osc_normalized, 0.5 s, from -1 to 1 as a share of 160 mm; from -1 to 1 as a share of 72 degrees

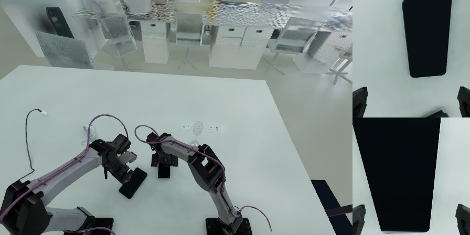R 285 -16 39, -3 -2 -100, 0 -100 2, 89. L 206 192 125, 0 -3 -100, -59 -81 2, 89. Camera -63 -58 882, 64 -2 -77, 0 -100 2

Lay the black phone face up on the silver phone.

[-0.213, -0.757, 0.366, 0.004, -0.025, 0.003, -1.00, -0.032, -0.134, -0.250, 0.008, 0.016, -0.001, -1.00]
